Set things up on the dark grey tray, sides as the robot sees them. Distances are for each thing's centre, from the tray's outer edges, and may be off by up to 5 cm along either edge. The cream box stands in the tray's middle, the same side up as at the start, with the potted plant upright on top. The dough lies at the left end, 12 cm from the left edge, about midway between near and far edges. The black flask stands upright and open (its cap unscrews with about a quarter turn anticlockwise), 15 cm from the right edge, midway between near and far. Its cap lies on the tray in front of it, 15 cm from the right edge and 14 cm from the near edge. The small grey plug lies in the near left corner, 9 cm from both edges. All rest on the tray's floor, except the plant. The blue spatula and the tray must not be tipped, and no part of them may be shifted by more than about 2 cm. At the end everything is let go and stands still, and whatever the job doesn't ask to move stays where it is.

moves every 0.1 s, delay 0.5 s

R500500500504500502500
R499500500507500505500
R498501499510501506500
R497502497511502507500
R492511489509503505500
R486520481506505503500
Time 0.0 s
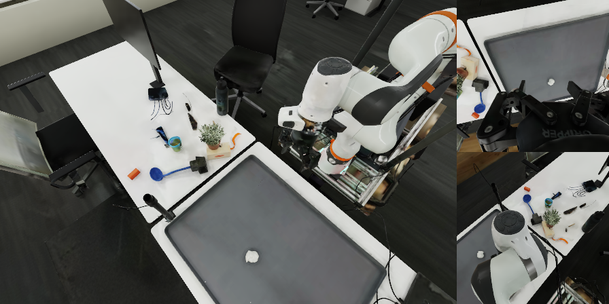C559 R560656331497599483551487415088e668592399

R481528475504506501500
R478534472503506500500
R478535470503507499500
R479535468502507499500
R480533467501507499500
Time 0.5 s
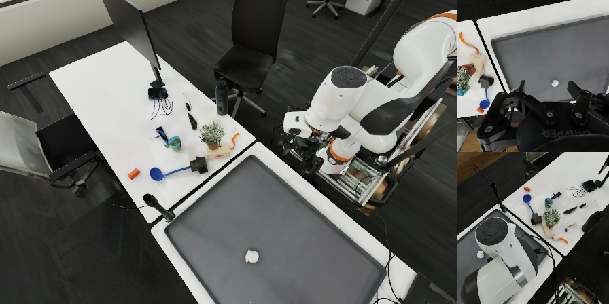C559 R560658327492599492552498415088e667591396

R480531465501506499500
R480529463500506499500
R480529462500507498500
R480529461500507498500
R480530460500507498500
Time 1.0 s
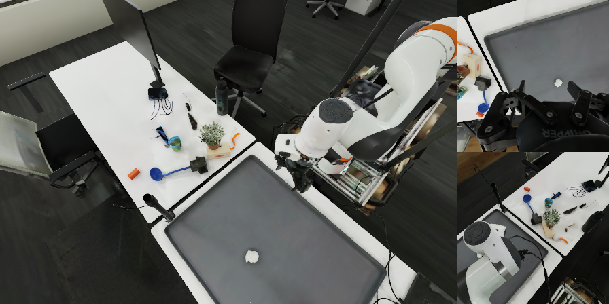C559 R554671317492600496546500411088e657587387

R480530459499507498500
R480531459499507498500
R481531459499507497500
R481532459500507497500
R480532459500507498500
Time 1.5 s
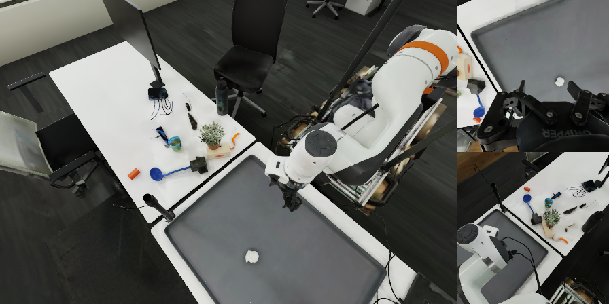C559 R549684307493600498541501409088e646586378

R480532459499507498500
R480532459499507498500
R479532459500507498500
R479531458500508498500
R479531457500508498500
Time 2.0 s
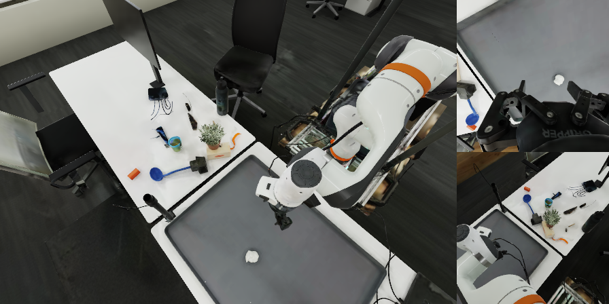C559 R544696294495600499535501406088e633588367

R479532457500508498500
R478532458500508499500
R478533459500508499500
R480531463500507499500
R483524470500506499500
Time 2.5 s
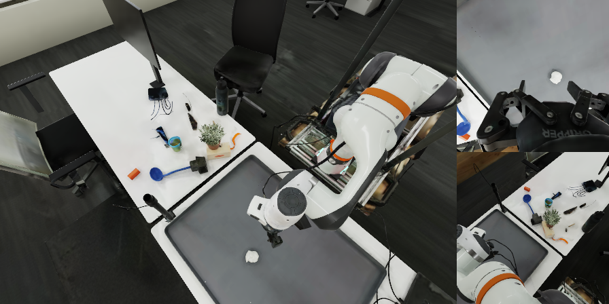C559 R538708282497600500528501404088e621594356

R485521475500505499500
R487518479500505500500
R489516482500504500500
R491514485500504500500
R491511487499503500500
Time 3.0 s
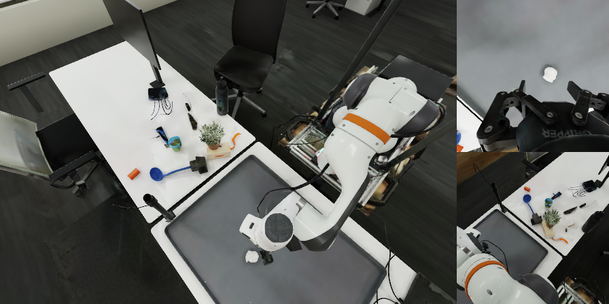C559 R534720271500600500521501402088e612602346

R492508489499503501500
R493507491
R494507492
R495508492
R495508492
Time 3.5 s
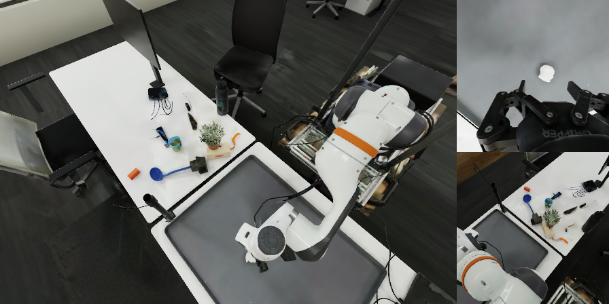C559 R531727266501600501518501402088e607607341

R495506493
R495503494
R496501494
R496499495
R496499496
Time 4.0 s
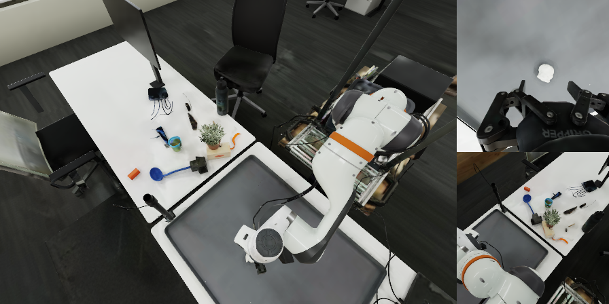C559 R531730265500600500518500402088e606609340

R497500497
R498501499
hold
hold
hold
